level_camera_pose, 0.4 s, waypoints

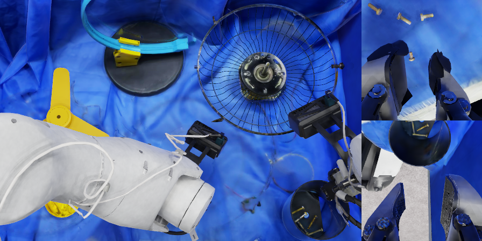R 249 768 113, 0 100 0, 89 -1 46, 35. L 17 966 128, 12 98 15, 86 -2 -51, 17. Camera 1022, 0 96 27, 100 0 0
R562692278500600500589499546035 L504741282512598515586498449017

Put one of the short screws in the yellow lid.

R562692278500600501589499546035 L498746277500600499588500453016
